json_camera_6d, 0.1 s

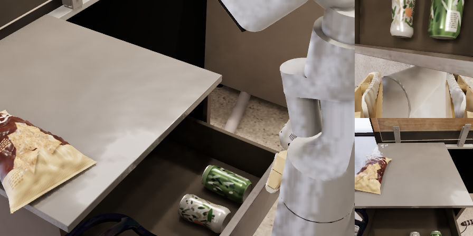R 230 153 1244, -42 87 27, 39 -10 92, 96. Camera 777, 0 -78 -63
{"arm": {"position": [0.230, 0.153, 1.244], "rotation": [-0.820, -0.490, 0.296, 0.388, -0.096, 0.916], "gripper": 0.096}}

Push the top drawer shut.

{"arm": {"position": [0.198, 0.143, 1.258], "rotation": [-0.812, -0.523, 0.257, 0.353, -0.090, 0.931], "gripper": 0.097}}
